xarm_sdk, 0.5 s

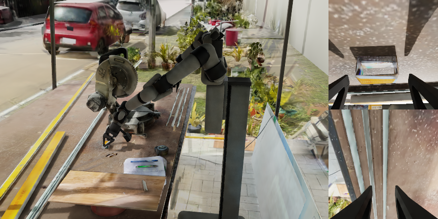R 271 -585 129, 0 -14 -99, 100 -1 1, 29. L 572 133 33, 50 3 -87, -3 100 1, 77. Camera 12 1789 853, 13 -93 -34, -99 -14 0
right.set_servo_cartesian([271.0, -584.6, 129.2, 179.7, 8.0, 89.7])
right.set_gripper_position(277)
left.set_servo_cartesian([572.1, 133.2, 32.9, 179.1, 29.8, -178.8])
left.set_gripper_position(727)

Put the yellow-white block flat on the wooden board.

right.set_servo_cartesian([271.1, -584.6, 129.3, 179.7, 8.0, 89.7])
right.set_gripper_position(282)
left.set_servo_cartesian([573.4, 132.1, 23.2, 179.8, 30.3, -177.8])
left.set_gripper_position(747)
